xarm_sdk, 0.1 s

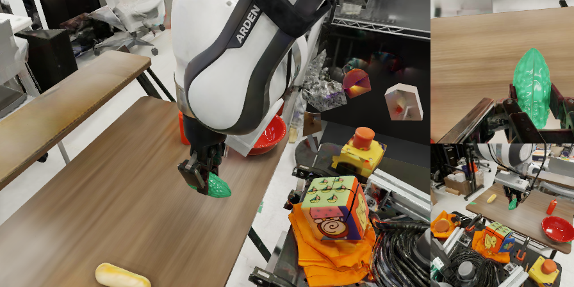R 497 33 96, -1 0 -100, 0 100 0, 38. Camera 275 431 570, 35 -68 -64, -89 -46 0
arm.set_servo_cartesian([497.4, 32.7, 96.2, 179.9, -0.4, 180.0])
arm.set_gripper_position(364)

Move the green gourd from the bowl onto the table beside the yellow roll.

arm.set_servo_cartesian([495.8, 70.6, 96.2, 180.1, -0.1, 176.3])
arm.set_gripper_position(2)
